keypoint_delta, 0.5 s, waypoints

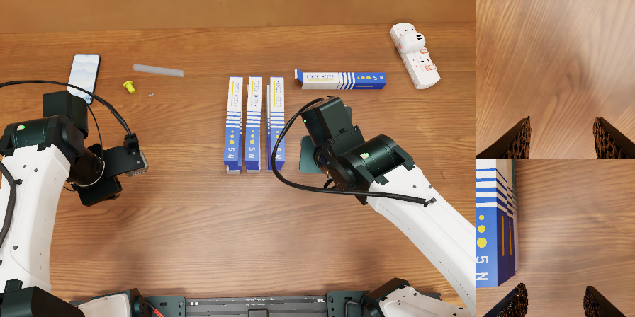R 157 648 247, 1 89 45, 100 1 -5, 39. L -270 659 176, 0 100 0, 46 0 -89, 42. Camera 801, -1 94 34, 100 1 0

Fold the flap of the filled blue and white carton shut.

R539485483481510472507512476 L500500500502500496498500504
